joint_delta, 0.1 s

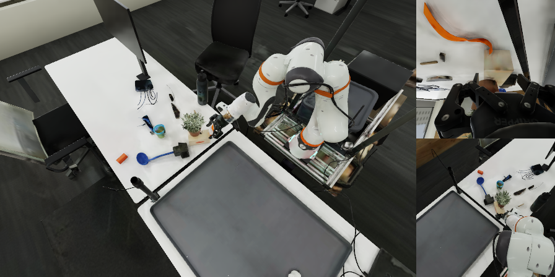R joints -51 28 -16 -140 -52 216 26, 362 -448 66, 54 -34 -77, 54 84 1, 88. Camera 771 -6 1002, -35 -38 -86, -74 67 0

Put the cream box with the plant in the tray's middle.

R520542499530540510484500
